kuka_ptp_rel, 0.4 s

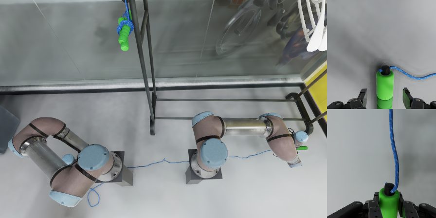R joints 5 14 36 -160 -92 5, 194 -1094 104, 0 -34 -94, 100 0 0, 32. L joints 144 12 104 -210 -73 -74, 44 683 43, -19 24 -95, -77 -64 -1, 61. Camera -196 -41 1506, 50 -1 -87, -3 -100 -1

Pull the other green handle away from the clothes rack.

R: GRIP(0.0)
L: PTP_REL {A1 -0.12, A2 0.79, A3 -0.92, A4 0.17, A5 0.01, A6 -0.12}
L: GRIP(61.6)
